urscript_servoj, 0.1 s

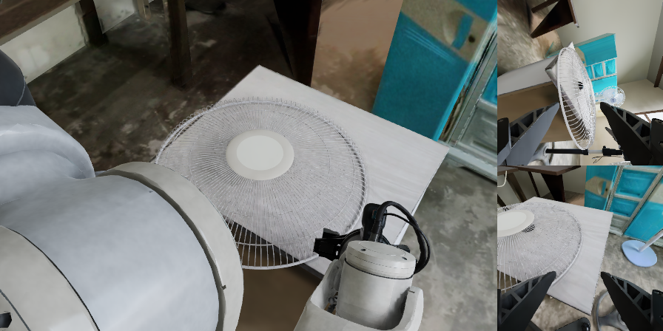R joints -109 -64 92 -111 8 41 22, 395 -222 89, 65 29 -70, 41 -91 0, 76. L joints 126 -106 -124 -91 -38 32 -60, 243 199 58, 92 -36 -13, 2 -29 96, 68. Camera -32 -323 758, 51 40 -76, 62 -78 1
servoj([-1.9094, -1.1202, 1.6040, -1.9353, 0.1471, 0.7135, 0.3898]) # right
rq_move(21) # right
servoj([2.1936, -1.8463, -2.1657, -1.5827, -0.6635, 0.5645, -1.0393]) # left
rq_move(44) # left

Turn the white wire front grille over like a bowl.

servoj([-1.9237, -1.1053, 1.6082, -1.9408, 0.1608, 0.7038, 0.3876]) # right
rq_move(19) # right
servoj([2.2109, -1.8564, -2.1182, -1.5108, -0.7250, 0.5266, -1.0580]) # left
rq_move(21) # left
